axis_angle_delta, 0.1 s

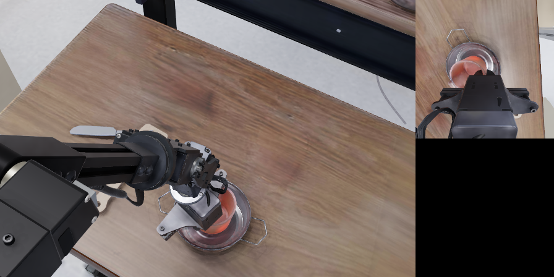R 240 -2 56, 12 -3 -99, -96 25 -12, 7. Camera 30 -148 635, 45 28 -84, 53 -85 0

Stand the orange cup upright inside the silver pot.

position: -0.1 -0.1 -0.8; rotation: -0.50 0.87 -0.02 1.8; gripper: 0.0
